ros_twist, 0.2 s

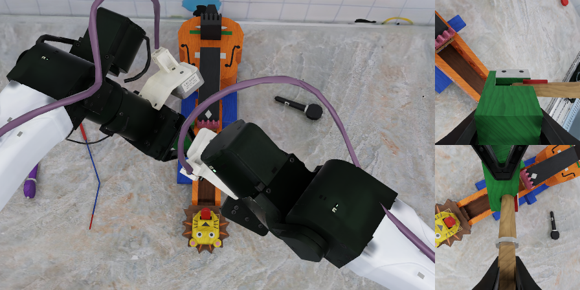R 266 -40 253, 57 18 -80, 76 -48 44, 11. L 322 42 233, 3 -65 -76, -64 -60 49, 42. Camera 1 8 841, 47 -2 -88, 1 -100 2

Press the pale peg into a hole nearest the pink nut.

right_twist: {linear: {x: 0.029, y: 0.034, z: -0.017}, angular: {x: 0.04, y: 0.00, z: 0.02}}
right_gripper: {position: 0.000}
left_twist: {linear: {x: -0.001, y: -0.001, z: 0.000}, angular: {x: 0.00, y: 0.00, z: 0.00}}
left_gripper: {position: 0.000}
